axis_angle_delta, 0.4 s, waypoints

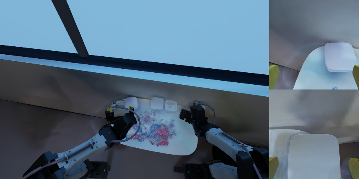R 310 -289 33, 59 -18 -79, -30 -96 0, 93. L 302 146 140, 86 9 -51, 10 -99 -1, 93. Camera 27 55 898, 46 2 -89, 2 -100 -1

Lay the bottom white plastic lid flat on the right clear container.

right position: -0.3 -0.1 -1.8; rotation: -0.41 0.81 0.42 1.0; gripper: 9.4
left position: 0.0 0.0 0.0; rotation: -0.22 -0.82 0.53 0.1; gripper: 9.4
